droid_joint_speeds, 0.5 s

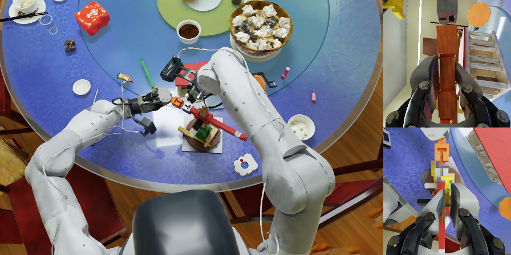R joints -126 94 117 -69 68 -29 57, 504 -11 270, 22 31 -92, 85 -53 2, 6. L joints 4 -60 40 -61 55 38 62, 546 67 166, 22 -97 12, -8 -14 -99, 19. Camera 58 -22 1139, 36 1 -93, 1 -100 -1

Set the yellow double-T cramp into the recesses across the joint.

[-0.08, -0.02, 0.04, 0.05, -0.03, 0.04, 0.02, 1.00, 0.00, 0.00, 0.00, 0.00, 0.00, 0.00, 0.00, 1.00]
